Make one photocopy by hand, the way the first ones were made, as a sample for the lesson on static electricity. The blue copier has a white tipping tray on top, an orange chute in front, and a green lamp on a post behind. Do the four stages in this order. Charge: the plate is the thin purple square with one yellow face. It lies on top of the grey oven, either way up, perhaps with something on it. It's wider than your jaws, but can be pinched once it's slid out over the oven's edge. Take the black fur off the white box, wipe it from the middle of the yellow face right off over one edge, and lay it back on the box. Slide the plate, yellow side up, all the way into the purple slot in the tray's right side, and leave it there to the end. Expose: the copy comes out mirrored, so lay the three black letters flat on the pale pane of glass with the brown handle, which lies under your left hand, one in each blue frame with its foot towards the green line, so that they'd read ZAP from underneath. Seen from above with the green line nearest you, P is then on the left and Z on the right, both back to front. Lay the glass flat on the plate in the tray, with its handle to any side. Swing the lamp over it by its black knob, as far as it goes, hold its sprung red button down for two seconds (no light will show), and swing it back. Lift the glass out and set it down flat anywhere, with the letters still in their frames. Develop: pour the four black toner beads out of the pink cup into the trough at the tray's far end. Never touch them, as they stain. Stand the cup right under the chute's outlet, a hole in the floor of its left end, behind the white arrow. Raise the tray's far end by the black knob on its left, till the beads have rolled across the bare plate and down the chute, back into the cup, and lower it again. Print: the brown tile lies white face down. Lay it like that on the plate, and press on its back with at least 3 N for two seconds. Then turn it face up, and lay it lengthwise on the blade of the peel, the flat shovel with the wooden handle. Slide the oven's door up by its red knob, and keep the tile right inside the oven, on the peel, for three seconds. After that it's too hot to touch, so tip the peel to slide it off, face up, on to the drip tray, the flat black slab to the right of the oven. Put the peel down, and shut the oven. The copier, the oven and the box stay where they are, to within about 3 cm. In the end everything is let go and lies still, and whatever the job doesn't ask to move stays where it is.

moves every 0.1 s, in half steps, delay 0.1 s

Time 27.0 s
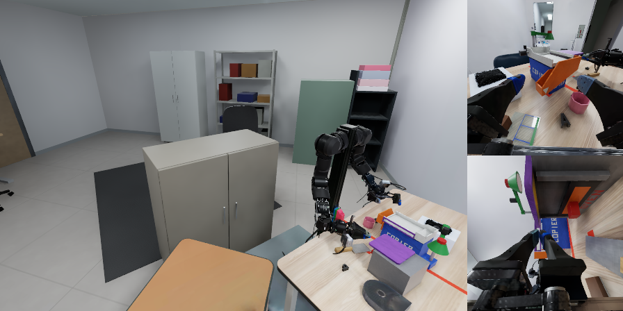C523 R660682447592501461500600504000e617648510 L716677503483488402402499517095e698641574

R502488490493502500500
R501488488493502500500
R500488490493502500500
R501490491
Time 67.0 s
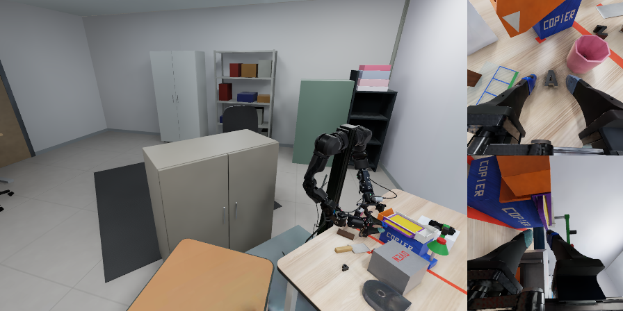C523 R682682460596509472503402478023e599645502 L706709507496557418400500505053e703635580

R470514501534516507500
R471514504534516507500
R471516507534514507500 L501502503
R471514504534514507500 L501502503
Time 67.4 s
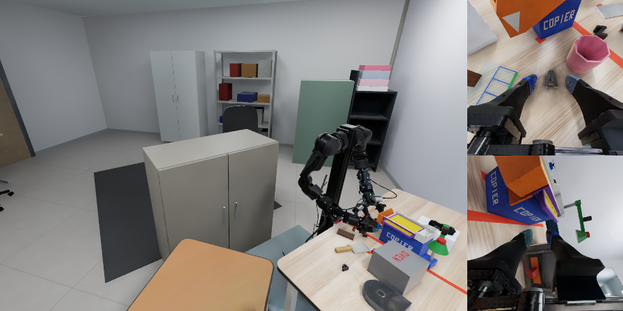C523 R677685461592522467504412453023e595644507 L706709507496557418400500505052e703635580

R474514506534516507500
R475514507534516507500
R482516512535514505500
R486514513535514505500
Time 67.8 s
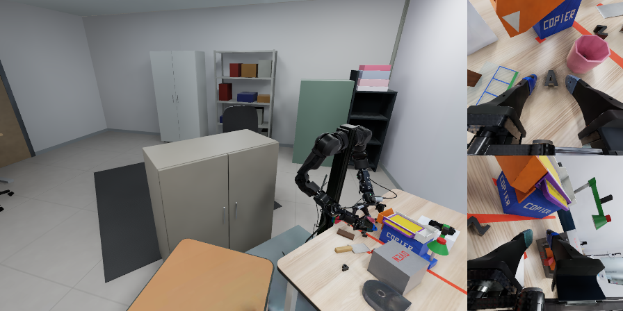C523 R673689463587536465502427432023e592642511 L706709507496557418400500505052e703635580

R490514518534516507500
R494514520534516507500
R498514523535516505500
R501514523535516505500
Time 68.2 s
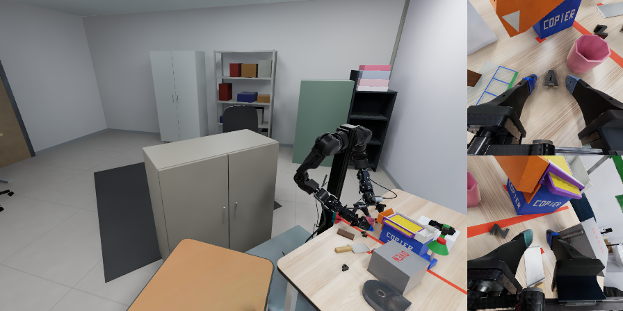C523 R673692467581549468497448415023e593642515 L706709507496557418400500505052e703635580

R505514525535516505500
R506514526534516507500
R506514526534516507500
R506516526535516505500
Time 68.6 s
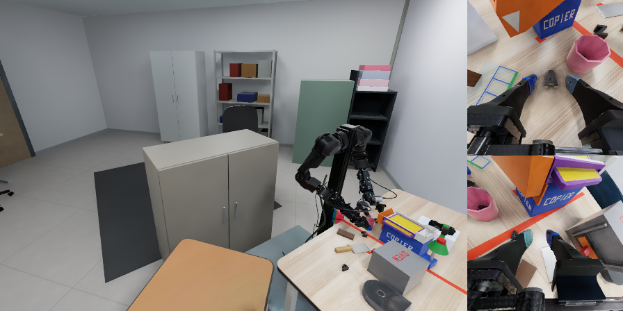C523 R675695474576560474490471405023e597643520 L706709507496557418400500505052e703635580

R505516525534516507500
R504514522531514507500e503502495
R503508514520510502500e491502482
R498512506509504504500
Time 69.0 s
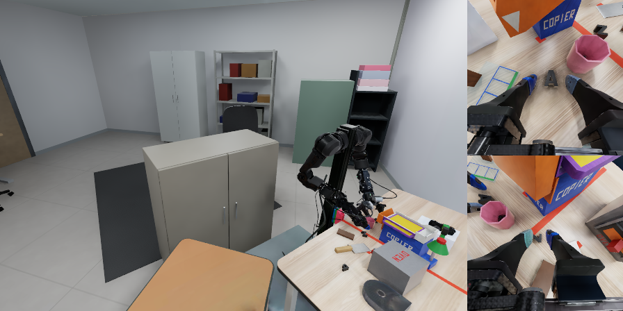C523 R677697479572567482482493402023e600644522 L706709507496557418400500505052e703635580

R499516502508504503500
R499518502508504503500
R499518504508506503500e494502484
R499516504508506503500e494502481
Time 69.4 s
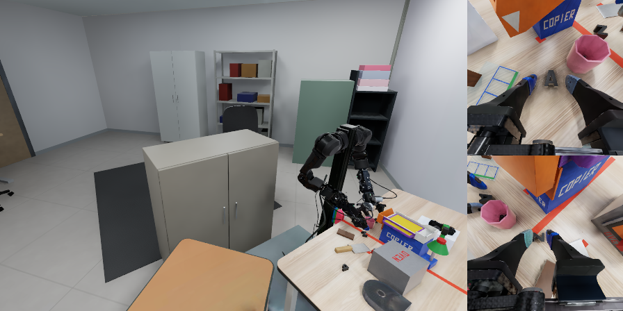C523 R678700480571569484479498402023e600644520 L706709507496557418400500505052e703635580

R496518502507502505500
R495514497505504503500
R495508497
R495504497
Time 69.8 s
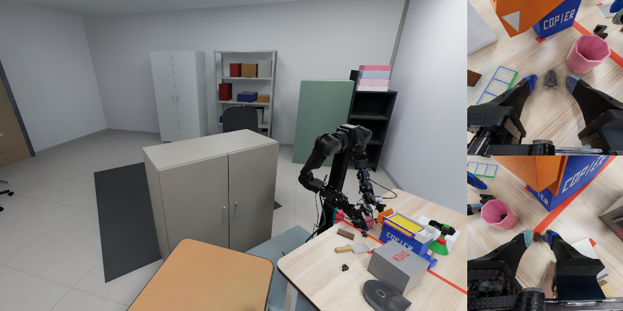C523 R677702481569571486479501402023e600644518 L706709507496557418400500505052e703635580

R495502497
R495502497
R495504497
R495504497
R495502497
R495502497
R495502497
R495504497
R495504497
R497502498
R497502498
R497502498 L500500500500500500494
L500500500500500500494
L502500501500500500488
L500500500500500500488
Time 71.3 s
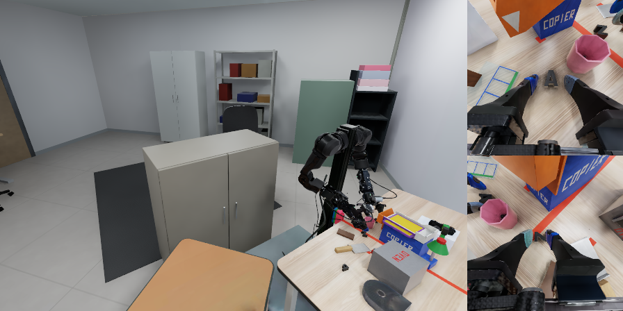C523 R677702481569571485478501402023e600644518 L706709507496557418400500505043e703635580

L500500500499500502488
L500500500499500502488
L500500500500500500488
L501500503500500500488
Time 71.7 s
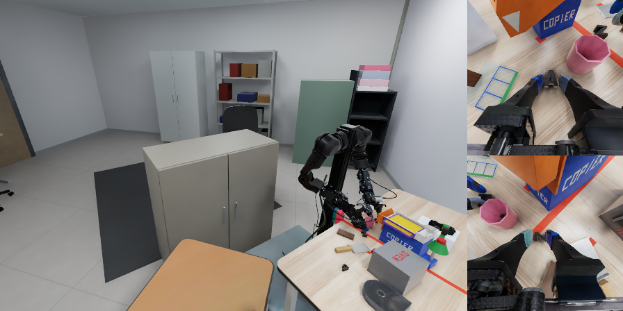C523 R677702481569571485478501402023e600644518 L706709507496557418400500505024e703635580

L501500503500500500488
L500500500500500500490
L500500500500500500490
L500502500500500500494
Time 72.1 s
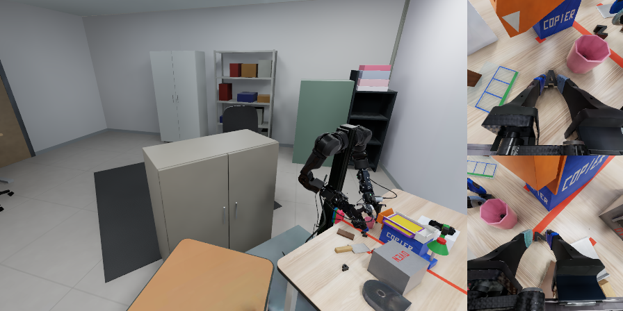C523 R677702481569571485478501402023e600644518 L706709507496557418400500505020e703635580

L500500500500500500494
L500500500500500500494
L499500502500500500504
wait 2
L500496500
L500492500
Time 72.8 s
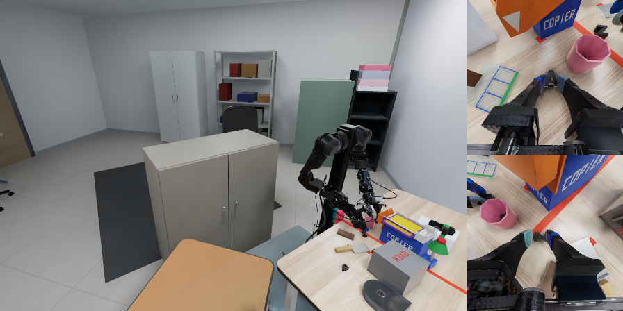C523 R677702481569571485478501402023e600644518 L706709506496557418400501505020e703635581

L501476503
L502462504
L528456502499488502500
L553460505499476502500
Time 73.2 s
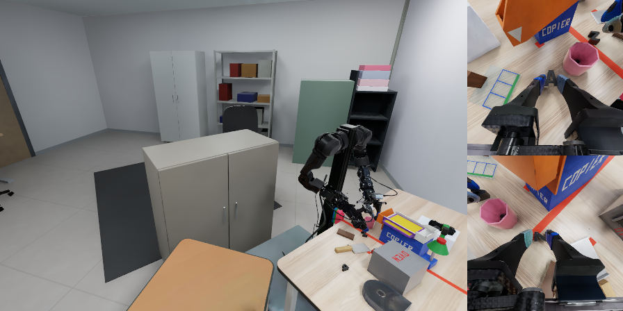C523 R677702481569571485478501402023e600644518 L707703507497557418400500503020e705632583

L569478509500468500500
L571492510500464500500
L559498509501462498500
L548500509501462498500
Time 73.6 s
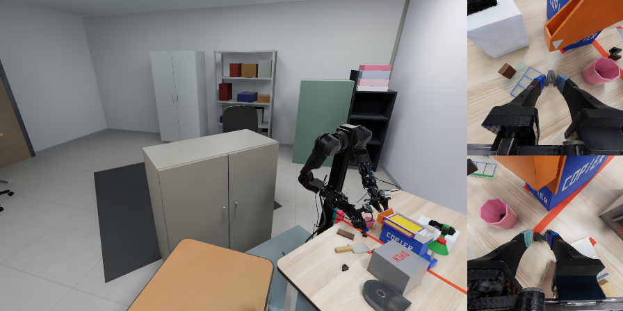C523 R677702481569571485478501402023e600644518 L721700509519557420402502478020e704630585

L530500506499462502500
L524500504499462502500
L517500504499464502500
L513498502499464502500
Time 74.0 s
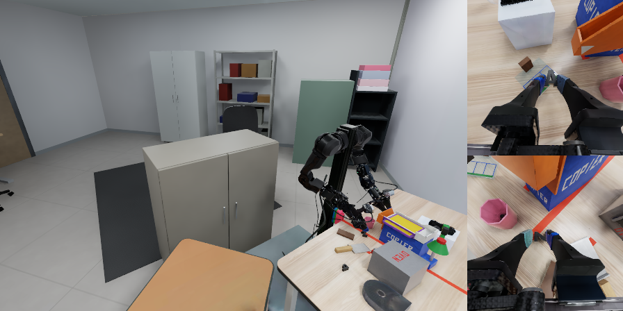C523 R677702481569571485478501402023e600644518 L726700510539557428411502454020e699633585

L510498502498462503500
L509500501498462503500
L508502503499462502500
L509500501499462502500
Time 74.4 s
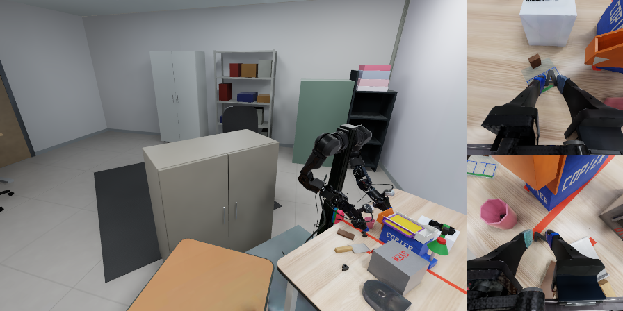C523 R677702481569571485478501402023e600644518 L728700511557557441427501432020e692637583

L510498500497462501500
L514494497497462501500e443528470
L513498499497462501500e436528466
L514500505497460501500
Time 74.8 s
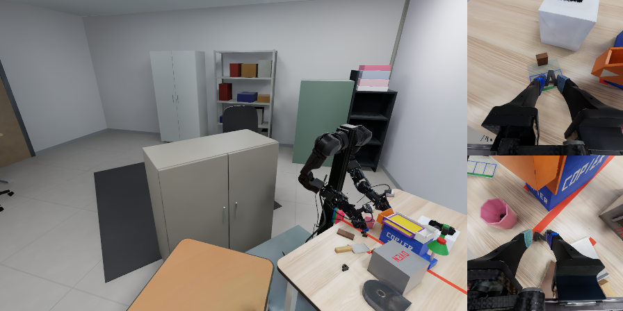C523 R677702481569571485478501402023e600644518 L730699511570557457448500415020e684642579

L510508502500472500500
L507512500500484500500
L506514502500488500500e464510471
L508514503500488500500e461510468
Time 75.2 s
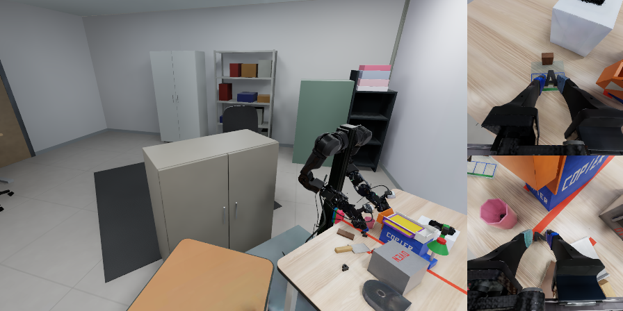C523 R677702481569571485478501402023e600644518 L732701511576556468460501408020e677645573

L503516502499488502500
L505508503500494500500
L503502499
L504500501
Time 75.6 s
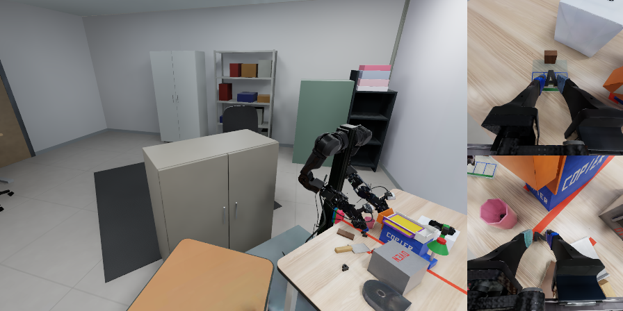C523 R677702481569571485478501402023e600644518 L731703512577557471465500406020e673646570

L504500501
L503500499
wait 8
L503502499
L503506499
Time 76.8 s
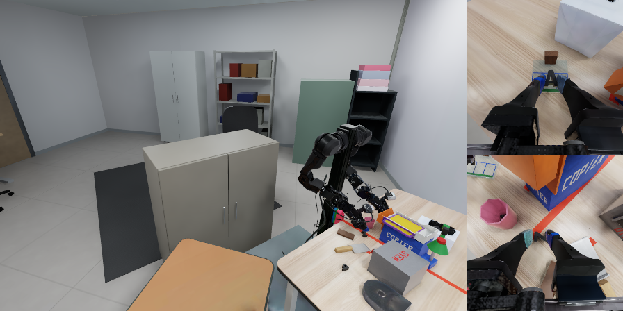C523 R677702481569571485478501402023e600644518 L732703512577557471465500406020e673646569

L503510499
L500516500499498502500
L500512500
L499512502
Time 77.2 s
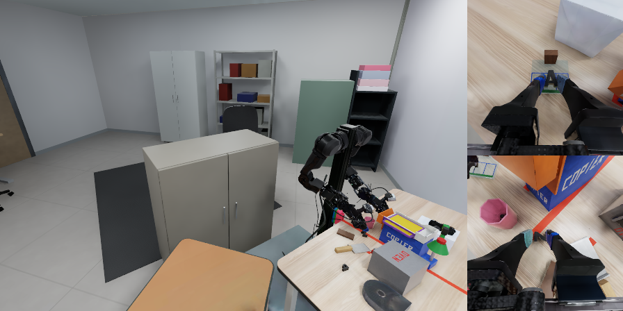C523 R677702481569571485478501402023e600644518 L732705512577557471465500406020e673647568

L499512502e491502489
L499516502e490502486
L499510502
hold
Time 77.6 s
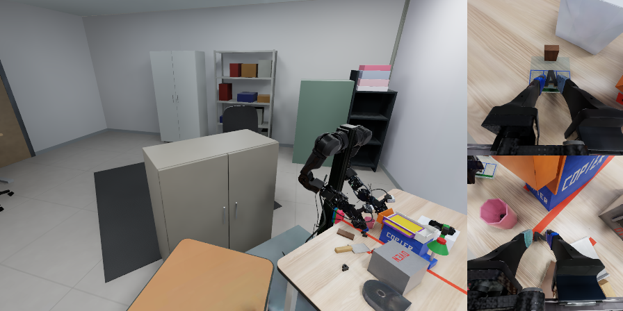C523 R677702481569571485478501402023e600644518 L732708512577557472466499406020e672647566

hold
hold
R489494502500500500537 L502500501500500500514
R481490504500500500537 L502500501500500500511
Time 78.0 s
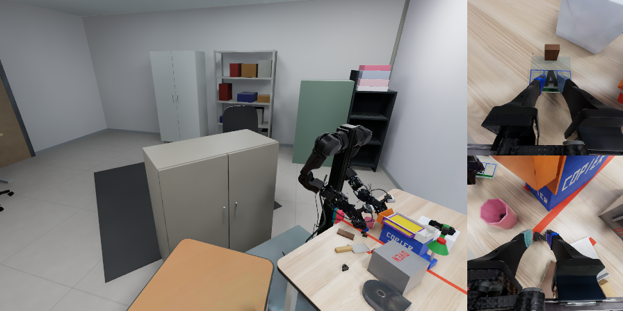C523 R677702481569571485478501403036e599644518 L732708512577557472466499406024e672647566

R482500505500500500523 L500500500500500500506
R487510505500498500505
R493508503 L500496500
R495506504 L500492500
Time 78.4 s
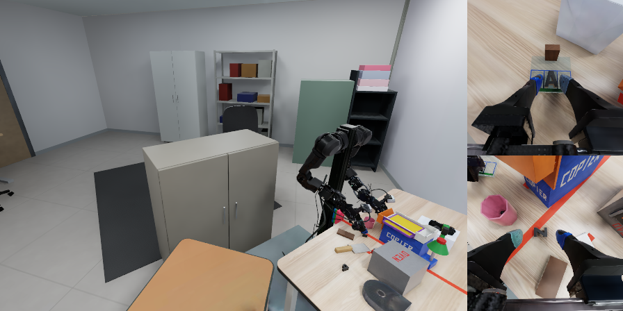C523 R674702481569571485478501403059e598644519 L732708512577557472466499406031e672647566

L500480500
Re491498489 L499472502
Re491498489 L498478503
L496482502
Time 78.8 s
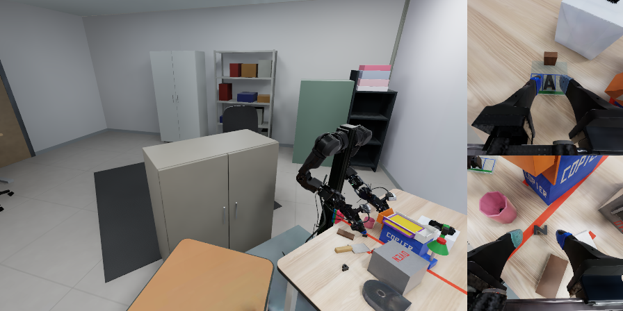C523 R673703482569571485478501402059e597643518 L733703511577557471467498406031e672647567

L494484501
L496484502
L496486502e485496504
L496486502e483496503
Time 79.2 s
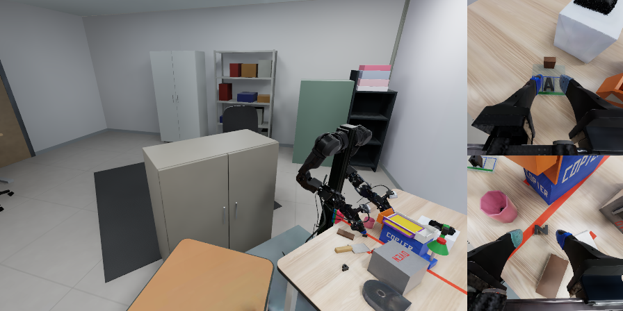C523 R673703482569571485478501402059e596643518 L733699511577556471465499406031e671646569

L497488505
L497486505
L497492505
L498498503
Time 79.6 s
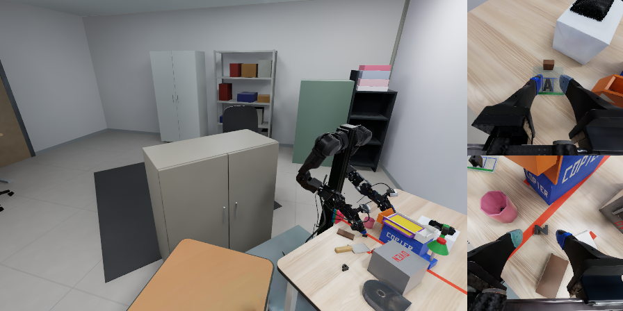C523 R674703482569571486478501402059e596643518 L733697511577556471466498406031e670646569

L497502505
L497502505
L495502504e491498499
L495502504e491498499
L497504505
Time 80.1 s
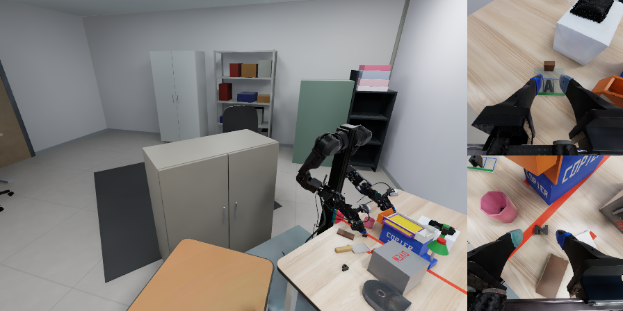C523 R674703482569571485478501402059e596643518 L733696511578556471466499406031e669645570

L497504505
L497504505
L497504505
L497504505
L497504505
L496502502
hold
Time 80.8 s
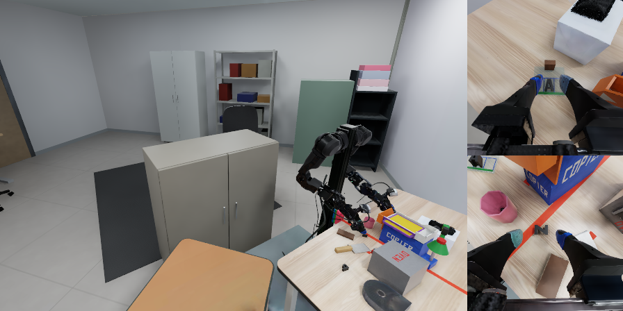C523 R674703482569571485478501402059e596643517 L733697511577557471466499406031e669645570

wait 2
R502506497
R503512495498502499500
R507518497
R507520500
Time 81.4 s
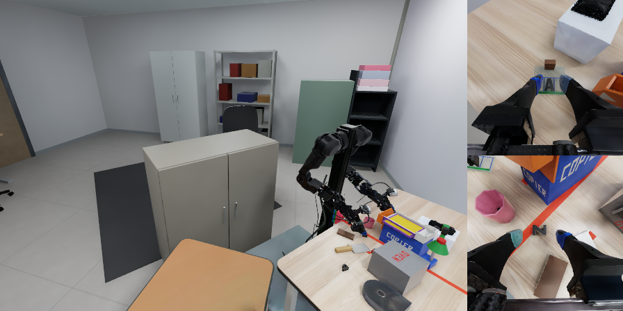C523 R674705481569571484477500403059e597644517 L733697511577557471466499406031e669645570

R508516498
R508514498
R508514498
R509512501
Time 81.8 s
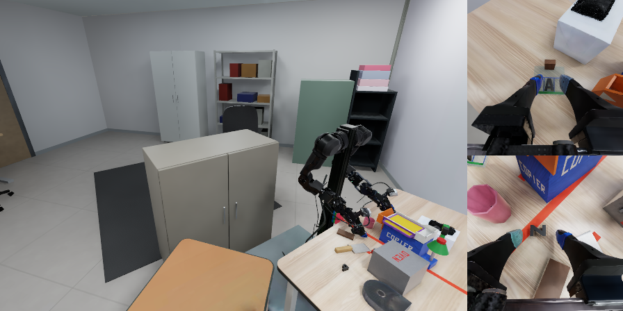C523 R675708480569571484477500403059e599645515 L732697511577557471466499406031e669645570

R507512500
R507512500
R506506502
R503502502e497500491
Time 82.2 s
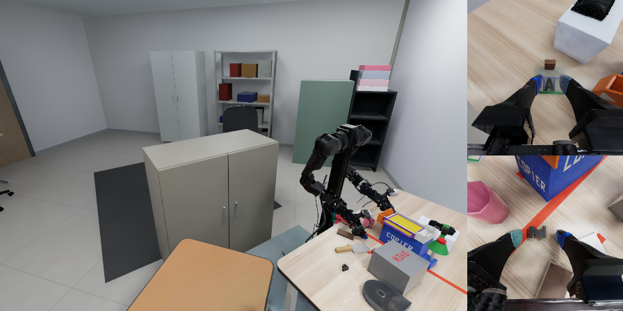C523 R676710480569571484477500403059e601645514 L732697512577557471466499406031e669645570

Re496500492
hold
hold
hold
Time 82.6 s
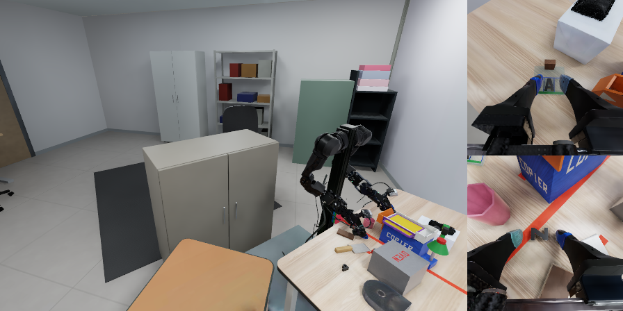C523 R677710481569571485478501403059e601645514 L732697512577557471466499406031e669645570

R498500499500502500494
R498500499500502500494
R500500500500500500488
R502500501500500500488
R501500503500500500488
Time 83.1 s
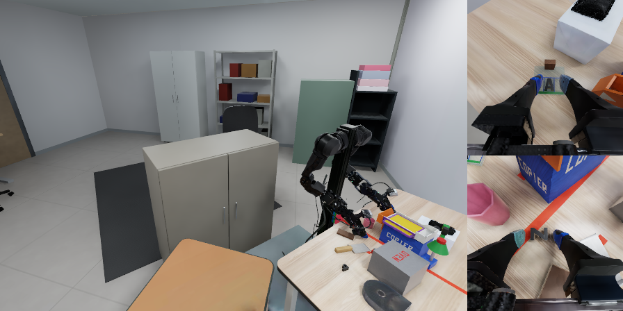C523 R677710480569571484477500403045e601645514 L732697512577557471466499406031e669645570

R501500503500500500488
R499500502500500500488
R499500502500500500488
R501500503502500501488
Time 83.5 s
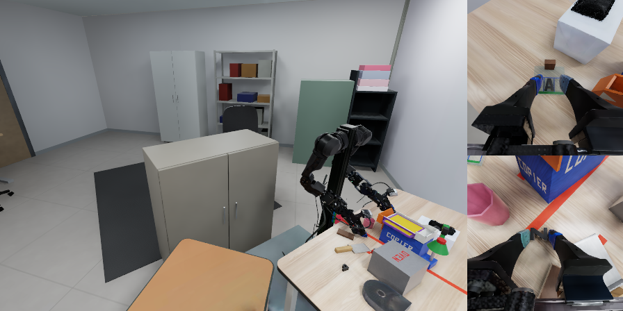C523 R677710480569571484477500403030e601645514 L732697512577557471466499406031e669645570

R501500503502500501488
R502500501500500500494
R499500502500500500494
R501500503501500498494
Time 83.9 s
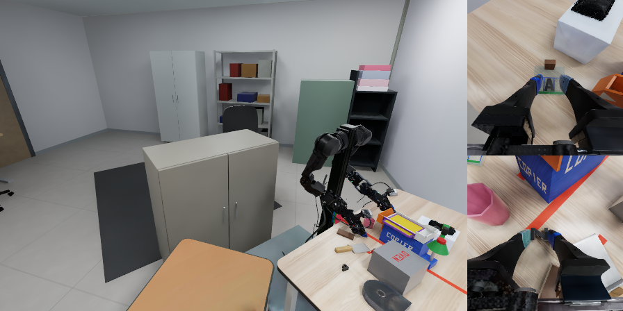C523 R677710480569571484477500403029e600645514 L732697512577557471466499406031e669645570

R501500503501500498504
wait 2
R501496503
R500492500
R500478500
R499468502
R493462507500508500500
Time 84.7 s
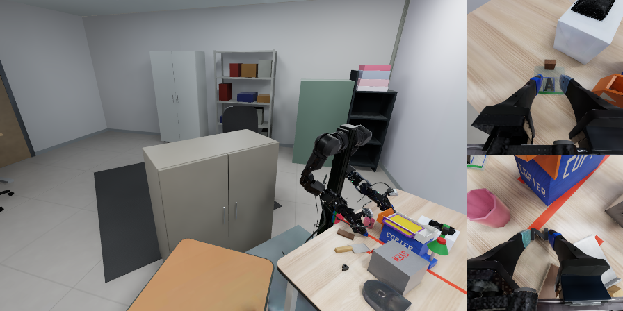C523 R677706480569570484477501403029e599645515 L732697511577557471466499406031e669645570

R484460509500516500500
R476482517503524499500
R477496516501526498500
R481506516500520500500e487490518
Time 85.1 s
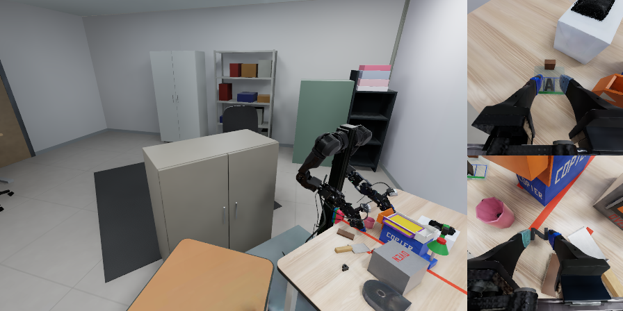C523 R672703482565571474463501407029e596643520 L732697511577557471466499406031e669645570

R489508512500512500500e491494503
R496510512501506498500
R493514510503506499500
R492516512502506501500
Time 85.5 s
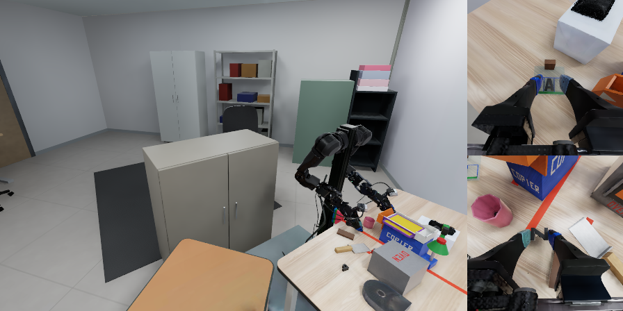C523 R671704483564570469456500410029e596642523 L732697511577557471466499406031e669645570

R495514511502506501500
R496514512502506501500
R498510510
R499504509e493500493
